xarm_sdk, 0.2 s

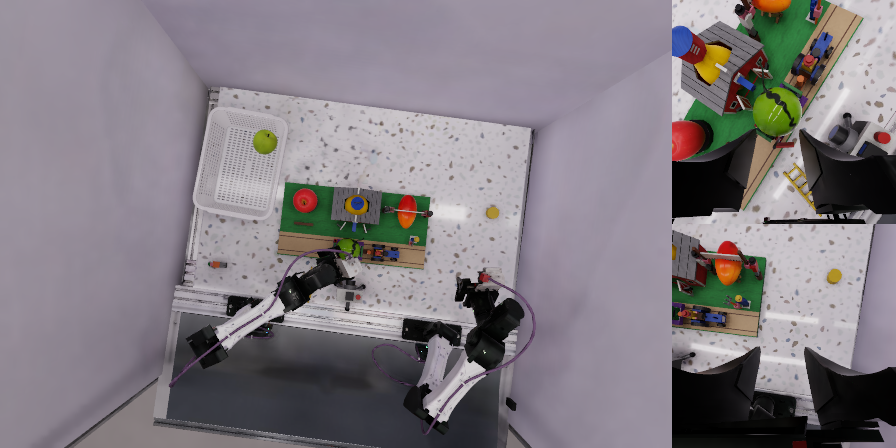R 207 -337 236, 74 12 -66, 15 -99 -1, 56. L 220 39 137, 50 -58 -64, -82 -55 -14, 58. Camera 274 52 1429, 4 1 -100, 13 -99 -1
right.set_servo_cartesian([207.0, -336.7, 235.9, -179.0, -48.7, 8.0])
right.set_gripper_position(548)
left.set_servo_cartesian([220.0, 39.3, 137.0, -167.9, -49.0, -65.2])
left.set_gripper_position(566)

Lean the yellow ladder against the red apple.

right.set_servo_cartesian([207.1, -336.9, 236.1, -179.1, -48.7, 8.0])
right.set_gripper_position(546)
left.set_servo_cartesian([186.6, 62.6, 149.9, -181.0, -38.0, -46.4])
left.set_gripper_position(544)
